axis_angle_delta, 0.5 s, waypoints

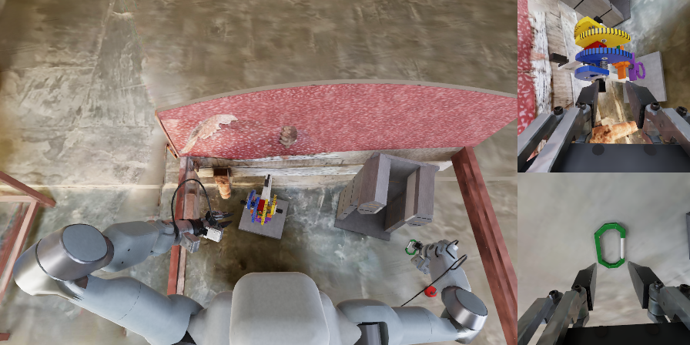R 297 -737 72, 26 -19 -95, 65 76 3, 37. L 351 127 465, 38 -66 -65, -72 24 -66, 30. Camera 53 30 1549, 40 -1 -91, -1 -100 0

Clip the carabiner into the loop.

right position: -0.3 -2.1 -0.4; rotation: -0.89 -0.21 0.42 3.3; gripper: 3.7
left position: 0.0 0.0 0.0; gripper: 3.1
